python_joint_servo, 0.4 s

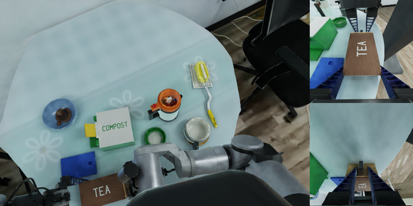R joints -46 -17 66 -107 -40 82 85, 197 100 23, -1 25 -97, -100 -3 0, 35. L joints -41 82 -97 -90 1 -44 64, 195 238 21, 3 -82 -57, -100 -3 0, 92. Camera 148 7 867, 37 -9 -92, -23 -97 0
right.servo_j([-0.806, -0.293, 1.157, -1.873, -0.704, 1.437, 1.485])
right.gripper.move(0.035)
left.servo_j([-0.720, 1.430, -1.701, -1.563, 0.023, -0.775, 1.108])
left.gripper.move(0.092)

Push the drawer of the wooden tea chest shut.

right.servo_j([-0.822, -0.278, 1.147, -1.874, -0.711, 1.458, 1.495])
right.gripper.move(0.036)
left.servo_j([-0.720, 1.431, -1.701, -1.562, 0.023, -0.775, 1.109])
left.gripper.move(0.079)
